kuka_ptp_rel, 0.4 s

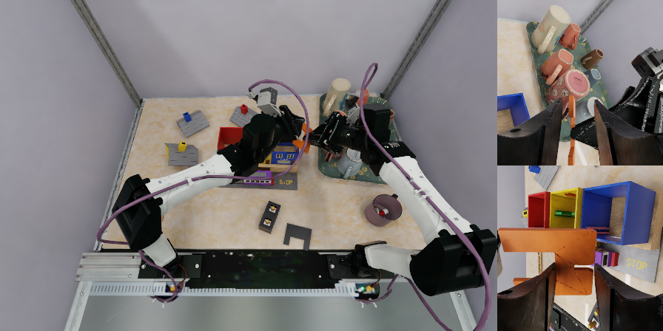R joints 9 72 60 -21 -27 42, 341 -150 235, 66 58 -48, 2 -65 -76, 37. L joints -52 97 77 14 -17 -39, 362 -100 300, 82 -56 -9, -41 -69 60, 30. Camera -110 21 863, 50 3 -87, 0 -100 -3

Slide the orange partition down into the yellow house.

R: GRIP(0.0)
L: PTP_REL {A1 0.03, A2 -0.05, A3 0.08, A4 -0.35, A5 0.00, A6 0.25}
